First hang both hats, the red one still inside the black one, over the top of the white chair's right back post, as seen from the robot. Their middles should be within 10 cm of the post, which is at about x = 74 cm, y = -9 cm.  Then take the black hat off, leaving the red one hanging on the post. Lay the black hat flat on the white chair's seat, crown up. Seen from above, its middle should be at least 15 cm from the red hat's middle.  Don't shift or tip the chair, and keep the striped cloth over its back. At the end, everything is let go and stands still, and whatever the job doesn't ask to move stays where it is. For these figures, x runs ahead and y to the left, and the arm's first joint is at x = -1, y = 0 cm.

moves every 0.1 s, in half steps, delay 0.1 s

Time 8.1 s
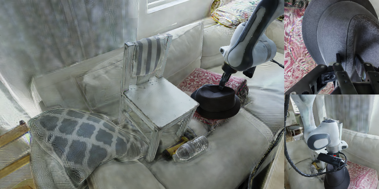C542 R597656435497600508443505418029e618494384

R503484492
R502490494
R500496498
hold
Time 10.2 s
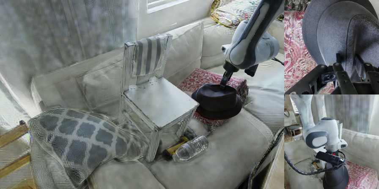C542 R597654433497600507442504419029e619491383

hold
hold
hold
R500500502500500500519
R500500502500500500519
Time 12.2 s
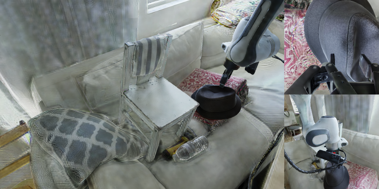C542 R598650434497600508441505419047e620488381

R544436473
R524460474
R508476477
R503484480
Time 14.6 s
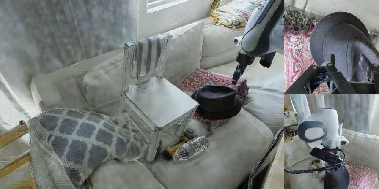C542 R610643428500600500438500422047e626480377

R614592464459530489500e498570554
R617596452453532493500e498582560
R612598442450536497500e500592562
R602594437448538504500e502602564
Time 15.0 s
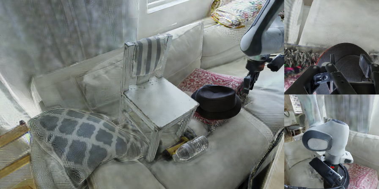C542 R627654419503597477426487435047e626488383

R586590436449542510500e504612562
R568586441453544515500e506618560
R549580451457544523500e508624556
R532574464464544531500e509630549
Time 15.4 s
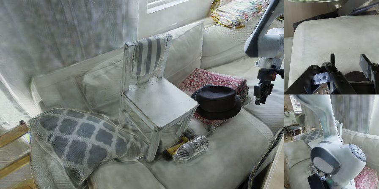C542 R638664406488587452415466459047e627500390

R517570483471544538500e513634545
R506564504479542542500e517636539
R502558524489538545500e520636531
R497552540497534546500e522636525
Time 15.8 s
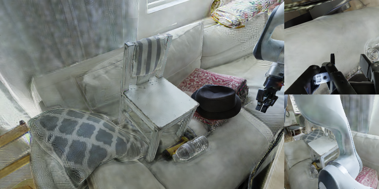C542 R637671402457573447419443487047e629516396

R496546552505530548500e521632517
R496538560511526547500e523628510
R498532564515520545500e524624504
R502526562519516543500e524616500
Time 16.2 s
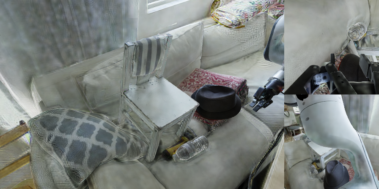C542 R633674411429559460437422497047e631531399

R504520556521510539500e524608496
R507516548520506535500e524598492
R508514535518504529500e521586490
R510512525514500523500e519574491
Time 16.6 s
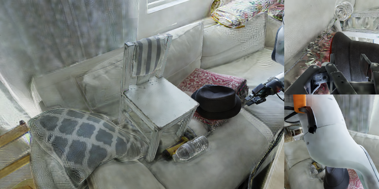C542 R630673422414545475456411489047e634543399

R513514513509498517500e515562491
R514516503505498510500e514548493
R518518495e510534493
R519520487496496498500
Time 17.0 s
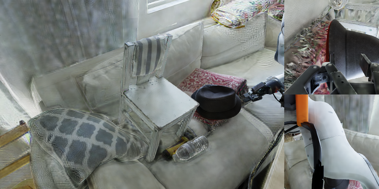C542 R629672426409537480466408482047e636549398

R519518485494496496500
R519518485492496495500
R519518483492498495500
R517516483492498497500
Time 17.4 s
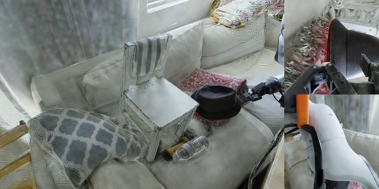C542 R629672426409537480467408481047e636551398

R511512487492498497500
R506506494494498498500
hold
hold
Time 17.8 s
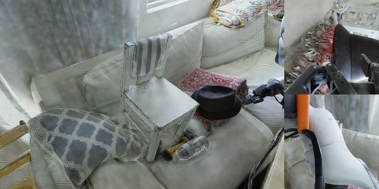C542 R631675425410537478466408483047e636553397

R500496500
R502496498
R502496498
R500496498
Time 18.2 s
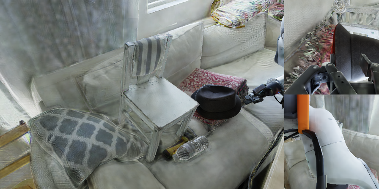C542 R631675425410538478466408484047e636553397

hold
hold
hold
hold
R482510497502500504514
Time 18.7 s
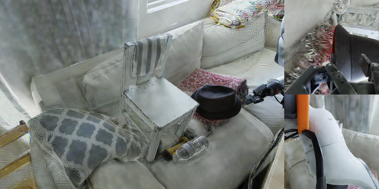C542 R631674424410537477466407484047e637553397

R467524492502500506514
R457530491502498506511
R453534489e514504501
R457532489e516496503
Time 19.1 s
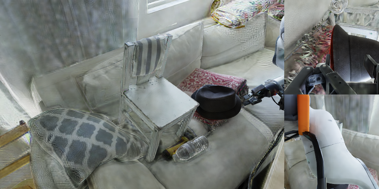C542 R627675423409535477468406484061e636554397

R461526491504500502500
R472500496506502504500
R480482497508502505500
R481468493509498511500
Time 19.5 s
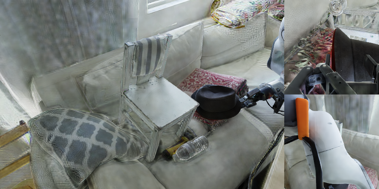C542 R621678421409532475471406484061e638554397

R479454485511496519500e531466510
R475442480512496529500e541470509
R471432480512496535500
R469428482513496537500
